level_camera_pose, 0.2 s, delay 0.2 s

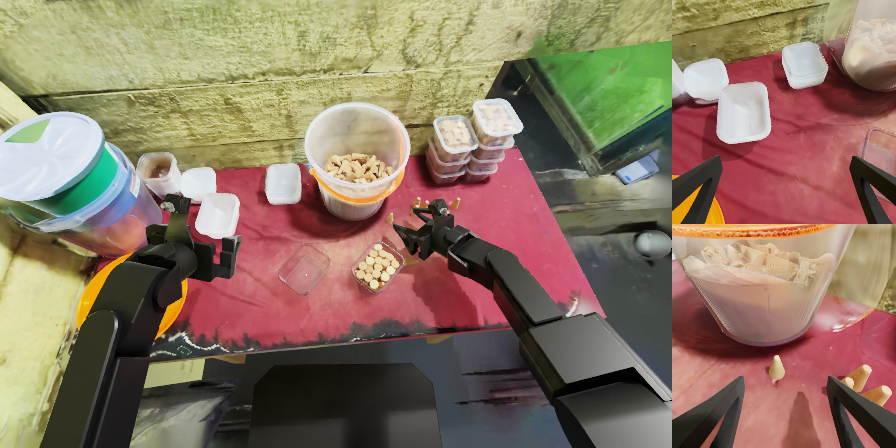R 167 609 353, -60 37 72, 77 -1 64, 65. L -229 489 249, 15 63 76, 98 1 -20, 98. Base. Camera 654, 0 87 49, 100 0 0
R542652338440537572577499564065 L443622312515563576598501480098 B500500500

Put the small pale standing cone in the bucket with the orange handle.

R542653338440537571577499564047 L435627313511561578599501486100
